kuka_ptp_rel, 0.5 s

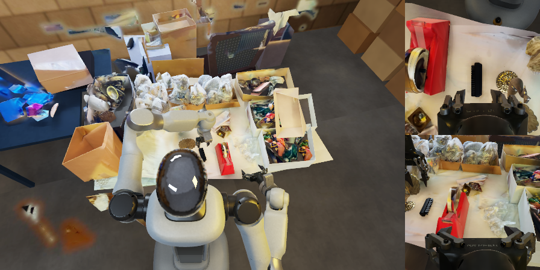R joints -121 72 72 135 19 -32 -38, 302 -345 180, 78 21 -58, 27 -96 2, 102. L joints 152 86 -94 -76 -10 -4 68, 463 -80 130, 0 0 -100, -26 97 0, 51. Camera -199 -39 1368, 52 -3 -86, -2 -100 2

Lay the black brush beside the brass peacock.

END
